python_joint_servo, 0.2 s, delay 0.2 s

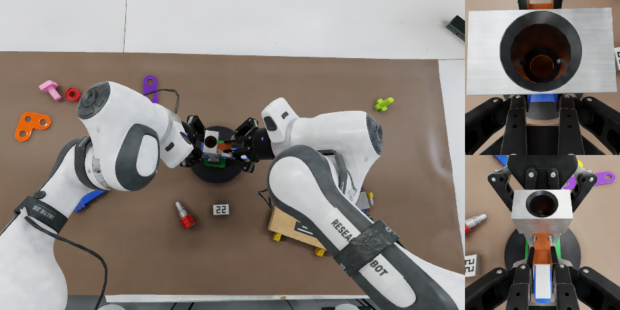R joints 16 16 12 -108 50 139 -90, 576 6 162, 7 67 -74, 99 -11 0, 21. L joints -38 20 13 -102 -35 124 94, 584 74 111, -5 -42 -91, -99 13 -1, 33. Camera 459 9 765, 16 -2 -99, 0 -100 2
right.servo_j([0.278, 0.274, 0.210, -1.891, 0.881, 2.419, -1.571])
right.gripper.move(0.021)
left.servo_j([-0.662, 0.352, 0.220, -1.786, -0.612, 2.156, 1.639])
left.gripper.move(0.033)

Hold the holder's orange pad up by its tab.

right.servo_j([0.278, 0.274, 0.210, -1.890, 0.881, 2.418, -1.571])
right.gripper.move(0.000)
left.servo_j([-0.660, 0.347, 0.221, -1.792, -0.612, 2.154, 1.641])
left.gripper.move(0.068)
